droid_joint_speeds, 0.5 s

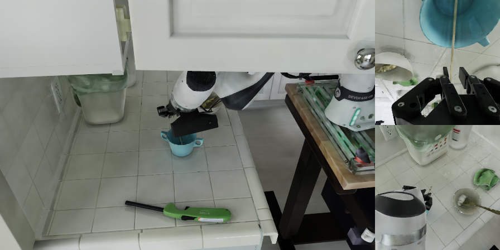R joints 40 36 -27 -105 -34 130 116, 650 40 104, 17 -63 -76, 97 26 0, 26. Camera 695 904 740, -8 -78 -62, -99 11 0

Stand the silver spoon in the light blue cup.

[0.05, -0.35, -0.03, -0.23, 0.09, -0.04, 0.17, 0.71]
